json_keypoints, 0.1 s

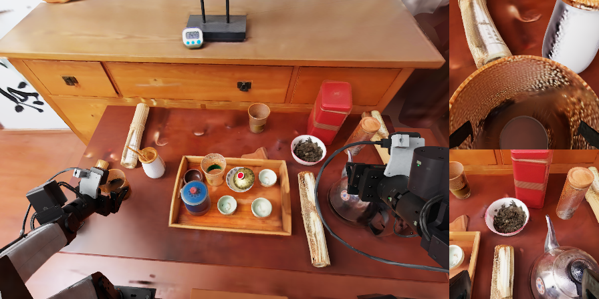R 280 -282 251, 81 0 -59, 0 -100 0, 79. L 296 376 55, 81 -23 -54, -28 -96 -1, 74. Camera 13 -1 698, 56 6 -83, 6 -100 -3
{"right": {"points": [183.2, -281.9, 321.6, 280.6, -232.7, 251.3, 280.2, -331.8, 251.2]}, "left": {"points": [199.0, 403.6, 120.1, 282.8, 330.8, 54.7, 309.2, 421.2, 55.6]}}

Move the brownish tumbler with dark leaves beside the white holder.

{"right": {"points": [183.4, -281.9, 321.3, 280.8, -232.2, 251.0, 280.4, -332.4, 251.0]}, "left": {"points": [196.0, 403.5, 116.1, 274.7, 316.1, 52.3, 309.6, 428.8, 50.3]}}
